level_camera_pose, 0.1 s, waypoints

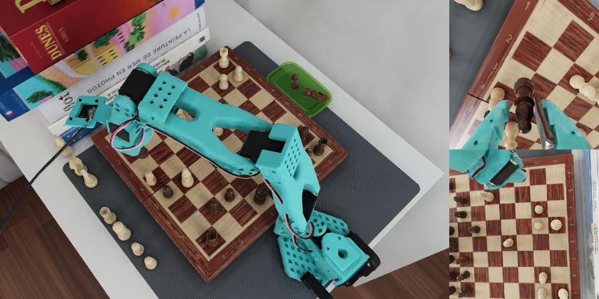R -117 468 256, -22 97 12, 27 -5 96, 11. Camera 559, 0 89 45, 100 -1 0
R471617314478597512527495596011

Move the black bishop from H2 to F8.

R471617314478597512527495596000
